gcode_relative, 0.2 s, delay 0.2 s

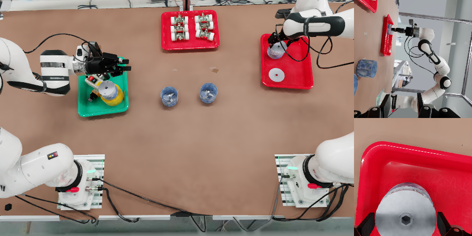R 648 -496 64, 0 1 -100, 5 -100 -1, 89. L 452 268 239, -1 -100 0, 13 0 99, 43. Camera -62 34 1051, 31 2 -95, -2 -100 -3

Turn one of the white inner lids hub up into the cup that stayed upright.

T1 G91 G1 X0.3 Y0.5 Z0.4 A0.0 B0.0 C0.0 S88.7
T2 G91 G1 X0.0 Y0.0 Z0.0 A0.0 B0.0 C0.0 S42.3
